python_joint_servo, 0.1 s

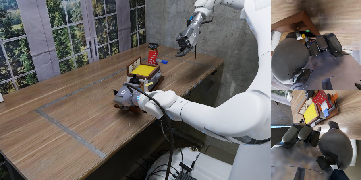R joints -46 -73 -5 -134 -109 62 -41, 392 -153 187, 70 16 -69, 24 -97 2, 35, tips -71 -138 230, -68 -182 230, -38 -144 129, -10 -143 128, 2 -156 117. L joints 81 48 13 -116 21 10 9, 453 181 35, 22 -55 -81, 92 38 0, 24, tips -62 147 221, -61 178 221, -30 148 125, -9 148 127, 6 160 114. Camera -58 863 550, 51 -71 -48, -81 -58 0
right.servo_j([-0.807, -1.269, -0.085, -2.342, -1.895, 1.082, -0.719])
right.gripper.move(0.035)
right.move_thumb(-0.071, -0.138, 0.230)
right.move_index(-0.068, -0.182, 0.230)
right.move_middle(-0.038, -0.144, 0.129)
right.move_ring(-0.010, -0.143, 0.128)
right.move_little(0.002, -0.156, 0.117)
left.servo_j([1.415, 0.842, 0.230, -2.031, 0.366, 0.182, 0.161])
left.gripper.move(0.024)
left.move_thumb(-0.062, 0.147, 0.221)
left.move_index(-0.061, 0.178, 0.221)
left.move_middle(-0.030, 0.148, 0.125)
left.move_ring(-0.009, 0.148, 0.127)
left.move_little(0.006, 0.160, 0.114)

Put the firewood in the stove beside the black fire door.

right.gripper.move(0.036)
left.servo_j([1.429, 0.849, 0.215, -2.027, 0.359, 0.166, 0.168])
left.gripper.move(0.026)
left.move_thumb(-0.062, 0.148, 0.221)
